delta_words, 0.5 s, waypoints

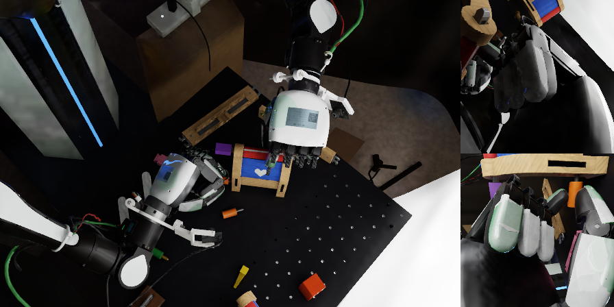R -21 879 334, 43 77 48, -20 60 -78, 9, tips 38 88 67, 39 53 72, 23 74 4, 40 72 -8, 55 70 -19. L 69 791 352, -55 83 -12, -1 -15 -99, 16, tips 18 -92 79, 18 -48 81, 14 -73 18, 31 -73 7, 48 -74 -3. Camera 913, 0 91 41, 100 0 0

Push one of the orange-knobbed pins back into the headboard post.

R right 10 near 2 tipaway 0 close 9t500501500i500500500m500500500 L left 2 down 2 away 1 tipleft 1 close 16t500500500i500500500
